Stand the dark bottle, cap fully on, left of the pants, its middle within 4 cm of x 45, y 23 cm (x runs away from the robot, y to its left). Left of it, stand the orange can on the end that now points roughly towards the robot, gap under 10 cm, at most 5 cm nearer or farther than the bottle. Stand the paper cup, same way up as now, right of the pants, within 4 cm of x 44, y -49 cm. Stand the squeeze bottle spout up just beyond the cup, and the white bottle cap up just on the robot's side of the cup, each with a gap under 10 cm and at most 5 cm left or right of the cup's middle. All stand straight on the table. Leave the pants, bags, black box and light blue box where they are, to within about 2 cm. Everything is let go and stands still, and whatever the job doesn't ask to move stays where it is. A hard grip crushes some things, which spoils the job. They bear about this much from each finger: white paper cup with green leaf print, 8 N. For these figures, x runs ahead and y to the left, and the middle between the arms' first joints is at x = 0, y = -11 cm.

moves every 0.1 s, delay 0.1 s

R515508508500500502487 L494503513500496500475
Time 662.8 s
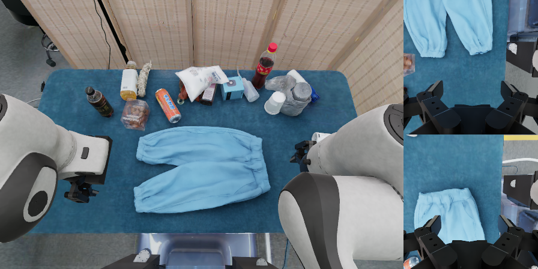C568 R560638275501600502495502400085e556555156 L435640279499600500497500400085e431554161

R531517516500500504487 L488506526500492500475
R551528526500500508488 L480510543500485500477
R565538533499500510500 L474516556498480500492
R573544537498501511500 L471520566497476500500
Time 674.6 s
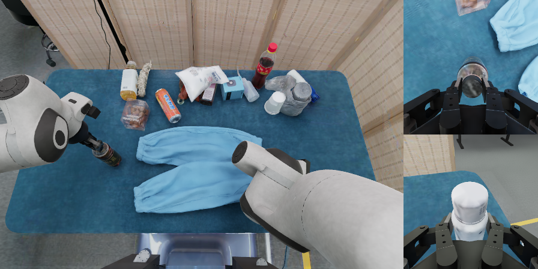C568 R594686273580555475472496404046e548553221 L413672309503600499590497457029e429548209

R500500500504501496531 L500500500502502503540
R500500501503501497524 L500500499501502503540
R489490509503500497511 L501488500501502503529
R477481516503500497500 L502477501500502503517
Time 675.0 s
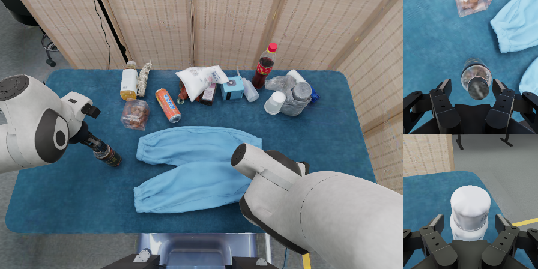C568 R593687271580555474472496404077e548553221 L413672309503600500590497457068e429548209

R468475532504500498500 L509473512500501503505
R463469546504500499500 L515471520500501503500
R469471565504498507500 L526480534498497503500
R477474578503495513500 L533490544496494503500
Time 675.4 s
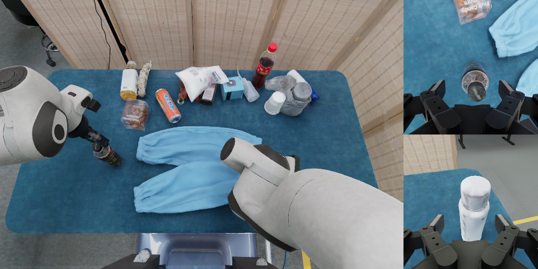C568 R584684278580556477473498404077e546553221 L416666313503600501591498458079e429548209

R488481588502493520500 L539504555493485502500
R495488593503491525500 L541517565490479502500
R502493596503491527500 L541527571487474502500
R506497597503490527500 L541532574486471501500
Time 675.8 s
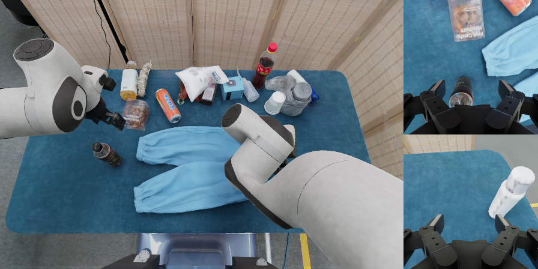C568 R577679301566574485483495402077e547553222 L428664326502600498596497474079e431551219

R507500598502489527500 L541533575487470501500
R506503599502489526500 L542531575487469500500
R504505600502488526500 L544528574488468499500
R502506602502488526500 L546525574488468498500
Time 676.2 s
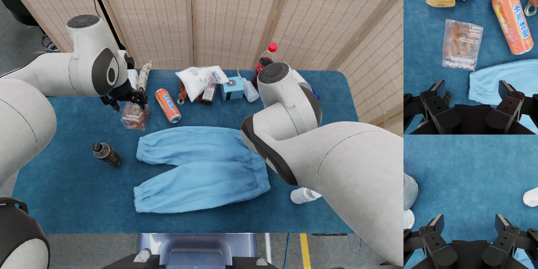C568 R578678326539592493497494400077e550557230 L440672345503599487600498506079e434562242

R502507600502488525500 L544523572489469498500
R502507599502488525500 L542523570489471498500
R502507588501490521500 L536521563491476498500
R501506578500492517500 L531519557493481499500
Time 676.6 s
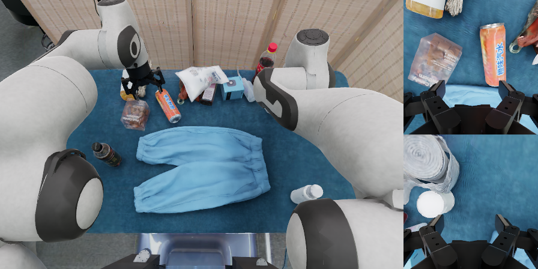C568 R578678352512599500510499401077e553566244 L453678362509597479593499537079e438581261

R499504554499496511500 L520513541496488499500
R497503535499498506500 L511507527498494499500
R496501519499499503500 L504502515499497498500
R496499510 L501496507
